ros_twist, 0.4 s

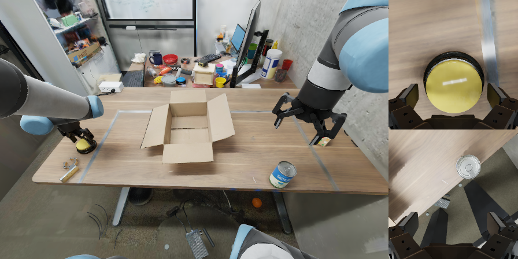R 326 -247 304, -4 2 -100, -67 -75 1, 85. L 498 567 40, 0 1 -100, -18 -98 0, 85. Camera 21 19 637, 69 2 -72, 2 -100 -1

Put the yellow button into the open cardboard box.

right_twist: {linear: {x: 0.000, y: 0.000, z: 0.000}, angular: {x: 0.00, y: 0.00, z: 0.00}}
right_gripper: {position: 0.085}
left_twist: {linear: {x: -0.001, y: 0.001, z: -0.011}, angular: {x: 0.00, y: 0.00, z: 0.00}}
left_gripper: {position: 0.085}
